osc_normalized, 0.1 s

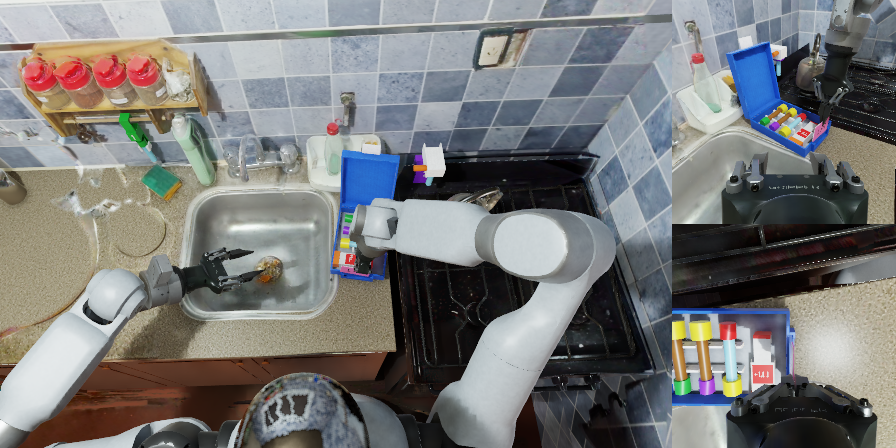R 407 -84 73, 3 16 -99, -98 18 0, 3. L 388 152 196, 41 -77 -50, -88 -47 0, 52. Camera 21 -42 1143, 43 1 -90, -3 -100 -2

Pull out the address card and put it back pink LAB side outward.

[0.000, -0.016, -0.005, 0.000, 0.000, 0.000, 1.00, 0.000, 0.000, 0.000, 0.000, 0.000, 0.000, -0.01]
